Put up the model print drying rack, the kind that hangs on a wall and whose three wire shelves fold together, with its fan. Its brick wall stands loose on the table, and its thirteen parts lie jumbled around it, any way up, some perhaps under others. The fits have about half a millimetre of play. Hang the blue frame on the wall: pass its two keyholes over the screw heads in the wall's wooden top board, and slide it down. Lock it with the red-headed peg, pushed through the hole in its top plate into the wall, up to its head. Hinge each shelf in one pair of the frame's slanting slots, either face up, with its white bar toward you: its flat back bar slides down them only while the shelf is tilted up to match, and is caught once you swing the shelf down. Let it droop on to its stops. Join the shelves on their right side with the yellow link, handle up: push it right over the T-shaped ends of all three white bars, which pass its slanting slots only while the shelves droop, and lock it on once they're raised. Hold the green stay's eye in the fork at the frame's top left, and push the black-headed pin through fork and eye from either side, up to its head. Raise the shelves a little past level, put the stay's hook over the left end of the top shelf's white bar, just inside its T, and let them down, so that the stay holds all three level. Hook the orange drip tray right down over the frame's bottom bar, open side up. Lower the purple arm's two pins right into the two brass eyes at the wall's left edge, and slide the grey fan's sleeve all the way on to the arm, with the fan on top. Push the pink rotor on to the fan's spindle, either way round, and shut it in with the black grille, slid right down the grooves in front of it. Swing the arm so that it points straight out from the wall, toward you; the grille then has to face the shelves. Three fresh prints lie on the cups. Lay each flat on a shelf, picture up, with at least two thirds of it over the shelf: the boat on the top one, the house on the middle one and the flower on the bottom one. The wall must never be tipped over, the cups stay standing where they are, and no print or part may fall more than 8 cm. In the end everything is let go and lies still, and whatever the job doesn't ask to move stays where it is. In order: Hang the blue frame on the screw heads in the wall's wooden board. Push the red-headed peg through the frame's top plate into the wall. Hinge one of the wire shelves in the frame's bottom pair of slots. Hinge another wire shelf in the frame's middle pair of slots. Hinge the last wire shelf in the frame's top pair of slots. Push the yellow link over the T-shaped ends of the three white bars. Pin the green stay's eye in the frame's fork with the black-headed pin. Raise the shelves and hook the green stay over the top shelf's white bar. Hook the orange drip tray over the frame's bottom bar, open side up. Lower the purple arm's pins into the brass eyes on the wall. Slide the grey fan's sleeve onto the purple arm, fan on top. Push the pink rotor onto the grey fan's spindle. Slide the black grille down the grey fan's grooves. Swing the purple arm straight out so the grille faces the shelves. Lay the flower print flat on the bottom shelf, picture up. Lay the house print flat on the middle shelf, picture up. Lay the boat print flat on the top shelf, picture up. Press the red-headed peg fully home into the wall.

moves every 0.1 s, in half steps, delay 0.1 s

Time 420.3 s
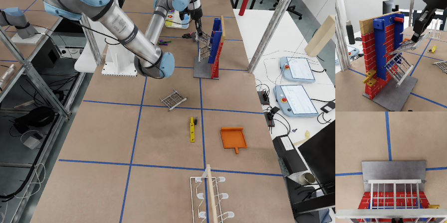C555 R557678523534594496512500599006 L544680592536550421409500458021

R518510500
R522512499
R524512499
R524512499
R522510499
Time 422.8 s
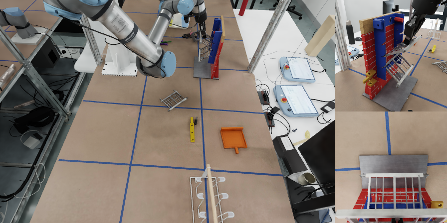C555 R564682522534594496512500599006 L544680592536550421409500458021

R506504499
R506504499
R506504499
R506504499
R506504499
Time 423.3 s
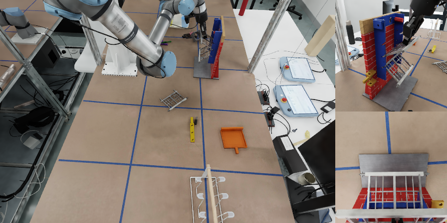C555 R565683522534594496512500599006 L544680592536550421409500458021

R506504499
R506504499
R506502499
R504502500
hold
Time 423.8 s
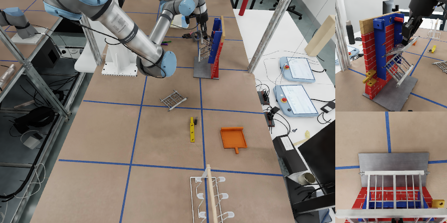C555 R566683522534594496512500599006 L544680592536550421409500458021

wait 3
R498502502500500496494
R496504502499500490494
R492508503498500482494
R490512501497500474494
R488518501496500466494
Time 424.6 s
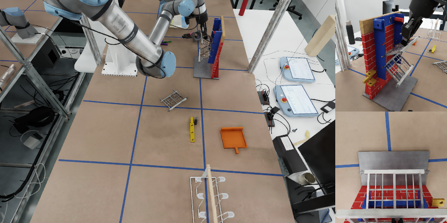C555 R566684522537593495512500599006 L544680592536550421409500458021

R486520502496500462494
R486522502495500458494
R486524502497500456494
R486524502497500454494
R488526501497500454494
